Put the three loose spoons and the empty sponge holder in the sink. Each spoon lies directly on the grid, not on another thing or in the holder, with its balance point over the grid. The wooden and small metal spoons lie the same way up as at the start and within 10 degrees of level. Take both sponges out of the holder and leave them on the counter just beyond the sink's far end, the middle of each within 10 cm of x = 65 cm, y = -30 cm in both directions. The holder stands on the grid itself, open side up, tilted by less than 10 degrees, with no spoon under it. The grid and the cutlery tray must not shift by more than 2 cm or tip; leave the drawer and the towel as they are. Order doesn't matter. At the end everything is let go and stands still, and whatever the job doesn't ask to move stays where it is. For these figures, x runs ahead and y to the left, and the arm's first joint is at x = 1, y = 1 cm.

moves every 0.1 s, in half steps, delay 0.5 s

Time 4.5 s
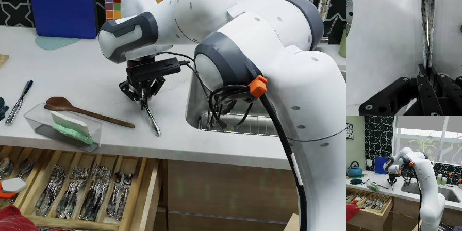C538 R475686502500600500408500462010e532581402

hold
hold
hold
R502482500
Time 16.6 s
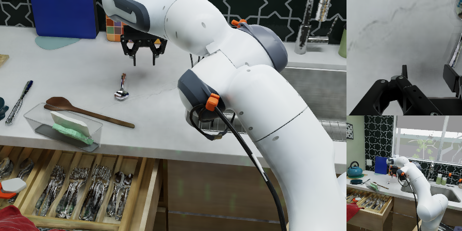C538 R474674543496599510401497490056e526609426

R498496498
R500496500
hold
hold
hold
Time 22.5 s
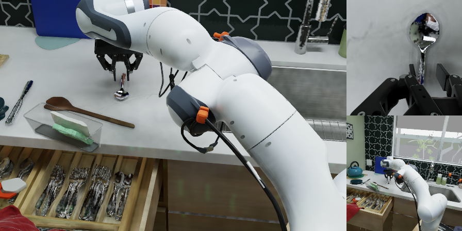C538 R457681533498600507400498496037e520616424

R491518511
R491518509
R491520509
R493516509
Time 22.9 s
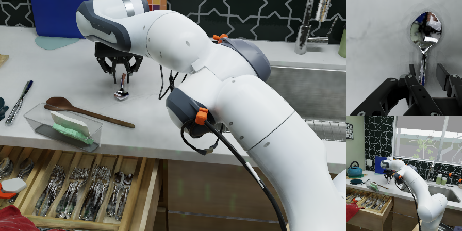C538 R457684533498600507400499496037e519617425

R493516509
R493518507
R493514507
R493516507
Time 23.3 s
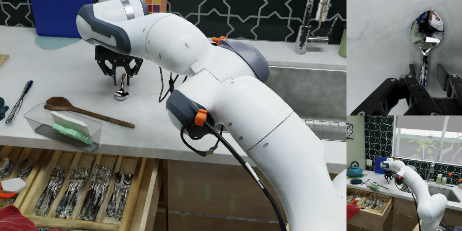C538 R456686534499600507400499496037e519618425

R493520507
R493520507
R493526507
R493532507
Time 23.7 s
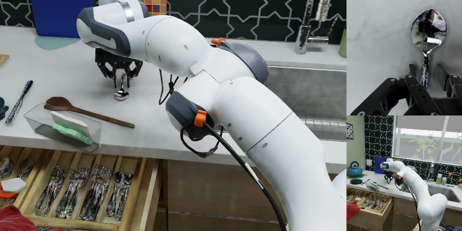C538 R456688534499600507400499496037e519619426

R500500500500500500500
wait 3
R500500500500500500463
R498498500500500500463
R498500498500500500466
R498500498500500500477
R500486498500500500487
R503472496500500500491
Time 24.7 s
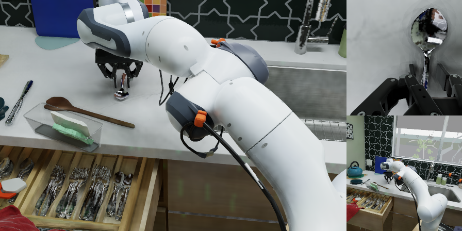C538 R456688534499600508400499496034e519619426

R503444496500500500491
R505420493498500500491
R505430493
R505450495
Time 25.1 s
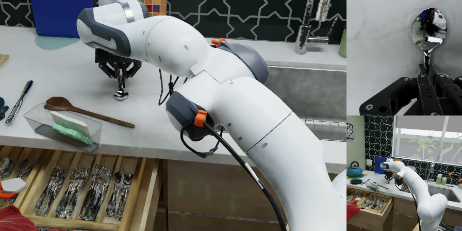C538 R456688534499600508400499496009e519619426

R504474497
R503490496
R503496494
R501496496
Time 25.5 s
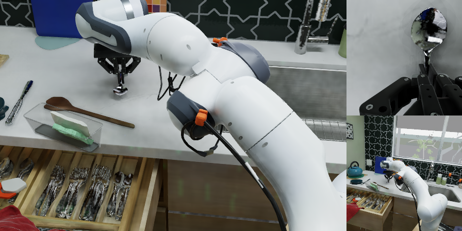C538 R456681534499600508400499496009e520619426

R500496498
R500496498
R500496498
hold
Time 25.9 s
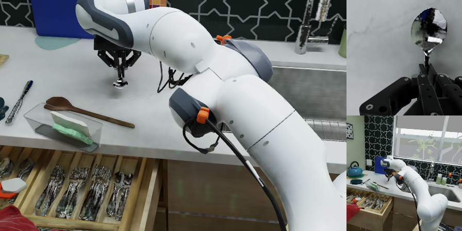C538 R456678534499600507400499496009e521619427

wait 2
R528498500500488500492
R556498501500478500492
R603498501498456500492
R640498496498440500492
R667498489496430499492
R682498481496424501492
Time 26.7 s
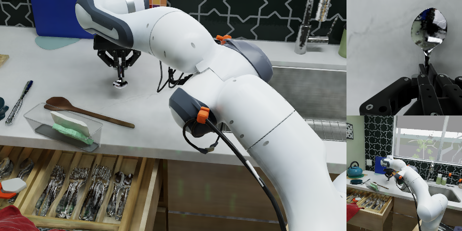C538 R457678534499600507400499495009e521616426

R686498478496422503492
R685500476497420506492
R678502477497420506492
R674506480499420506492
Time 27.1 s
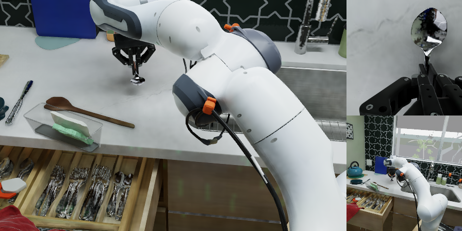C538 R473677538499600507404502472009e525607424

R669518486501420506492
R667530489503420506492
R660554495505420507492
R656572498505420507492
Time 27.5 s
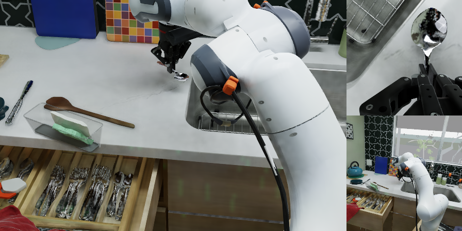C538 R502677538498600503422500438009e535594420

R637600500507440507492
R621620502507460507492
R592642506507478507492
R571660511507490505492
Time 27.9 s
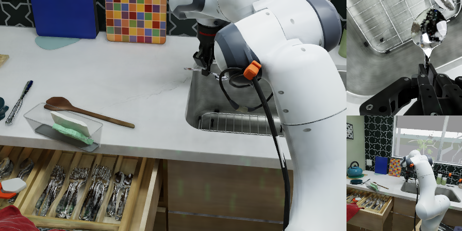C538 R528680536496600499452497412009e544588420

R548674516507496505492
R536682519508498503492
R523664521508498503492
R519644523508500503492
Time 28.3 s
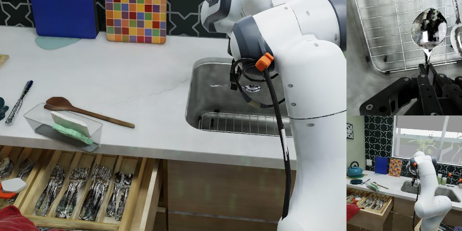C538 R548695535494600498476496403009e550589424

R515610524508500503492
R514582528508500503492
R514558532508500503492
R514544534509500505492
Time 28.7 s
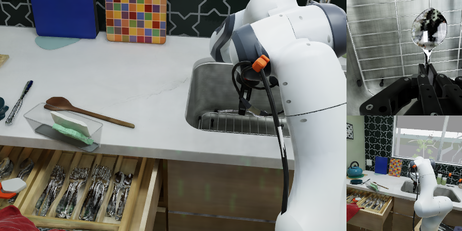C538 R553721534494600497478496403009e551596431

R516528532509500505492
R516518530507500505492
R516512528508502503492
R515508526508502503492
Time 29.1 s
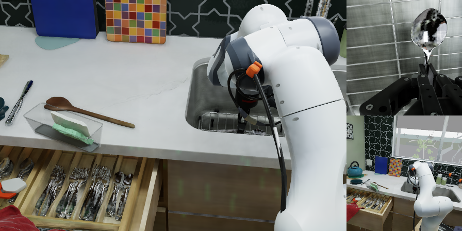C538 R553736533494600497478496403009e550604436

R515508524508502503492
R515510524508502503492
R516510520506500503492
R512508514
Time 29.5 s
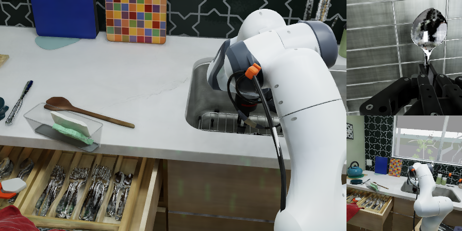C538 R553739534494600497478496402009e550607437

R507504509
R501500504
hold
R496498499
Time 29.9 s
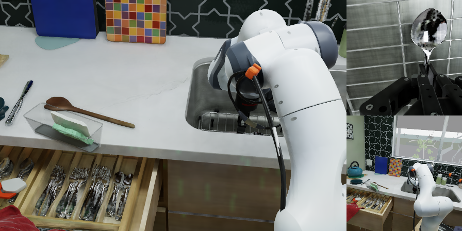C538 R554739536492600499478498403009e551607438

R496498497
R499498496
R499500496
R499500496
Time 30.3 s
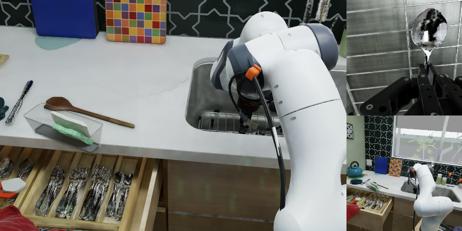C538 R555740537492600500478499402009e551608438

R499500496
R499500496
R499500496
hold
R501500496
R503498496
R503498496
R503498496
R503498496
R503498496500500500515
R502498498500500500515
R502496498500500500514
R502496500500500500505
R502470498
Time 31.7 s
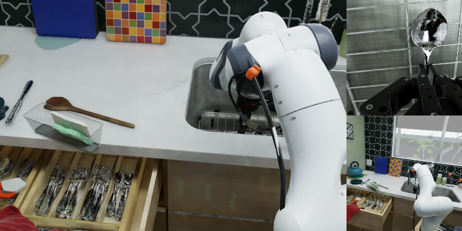C538 R555740537492600500478499402009e551609438

R502444498
R499400496
R495364489
R485336478
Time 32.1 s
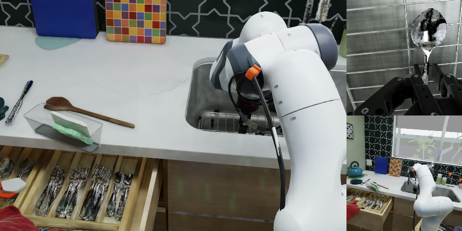C538 R555740537492600500478499402023e551608438

R478322469
R464322455497502496500
R455328446495504495500
R436342433497506494500
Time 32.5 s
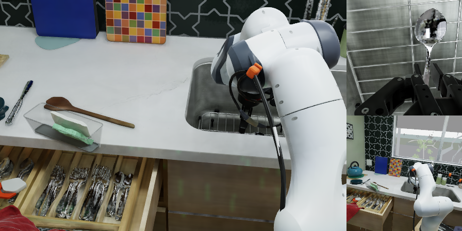C538 R555730539491600502478500402023e551603435

R425354428499506494500
R410374418501508490506
R401388410504510488506
R389408405506512489508
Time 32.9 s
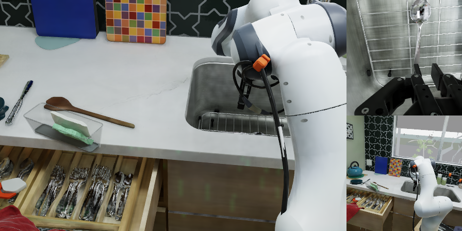C538 R550704537490600502480500402023e551590425

R382422400508514489500
R378438399508514487505
R377450403510514487500
R375458409514514488505
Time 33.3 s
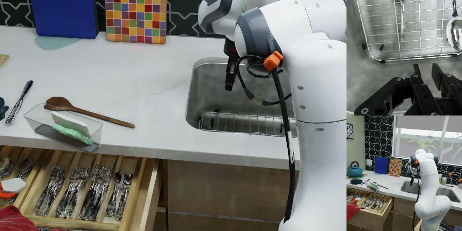C538 R535683528492600504478502403029e551579412

R372464415515514490500
R372464417515514490506
R369464418515514490500
R369462420515514490506
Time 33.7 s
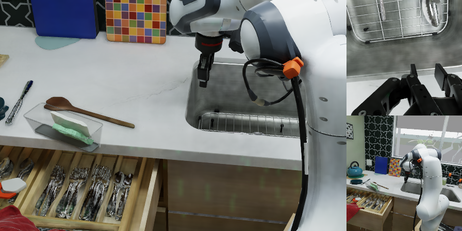C538 R514672513497600506474505404035e550572400

R369462422515514490500
R371460425515514490505
R370458429515516490500
R368454432516516488505
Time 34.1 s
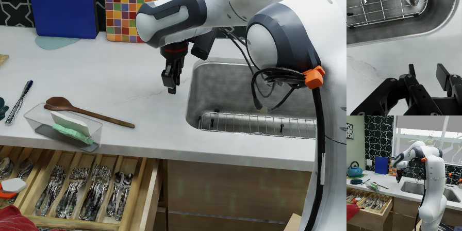C538 R492668499501599511470511405042e549569392

R365454436518516488500
R360458441518516488506
R354464447518516486500
R357470453518516486506
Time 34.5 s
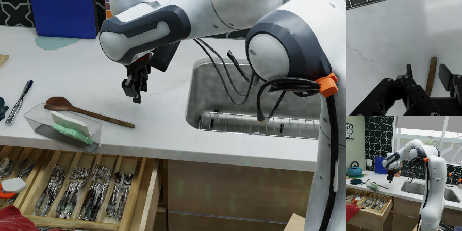C538 R470664484504599517467517407047e546569387

R358472459518516488500
R384478475517516490500
R409482490515514490500
R446488511513512492500
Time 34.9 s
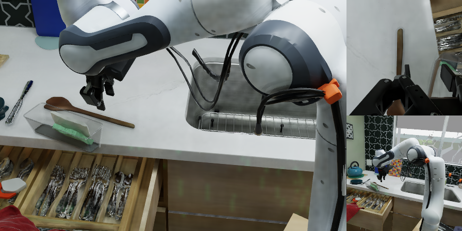C538 R450658468507597521463522410053e540571384

R471490524511510493500
R486492528511510495500
R492492527509508495500
R497492526509508495500
